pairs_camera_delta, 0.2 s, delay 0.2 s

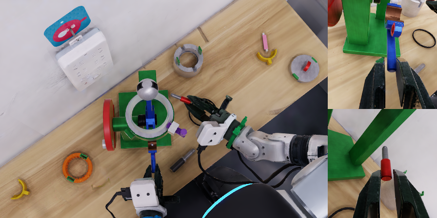R 61 -14 973, -80 -54 27, 36 -78 -51, 11. L -22 136 952, 4 -79 61, 98 -9 -18, 10. Camera 1050, 0 -21 -98

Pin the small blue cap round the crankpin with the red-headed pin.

R: position x=+1 y=+25 z=-25 rotation rx=+17.5 ry=+3.3 rz=-9.7 grip=-11 | L: position x=+0 y=+0 z=+0 grip=-10
